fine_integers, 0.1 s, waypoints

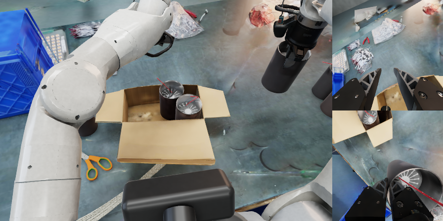R 460 -422 355, 0 -1 -100, 88 -47 0, 2. L 681 -20 318, 61 -5 -79, -35 -91 -21, 32. Camera -4 21 849, 57 -8 -82, -14 -99 0
46020,-42219,35453,26905,16133,-62,230,68084,-2017,31830,-28253,6301,-9772,3158

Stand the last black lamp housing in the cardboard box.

46079,-42215,35453,26986,16223,-86,0,68821,2969,31245,-27614,7736,-9652,3226
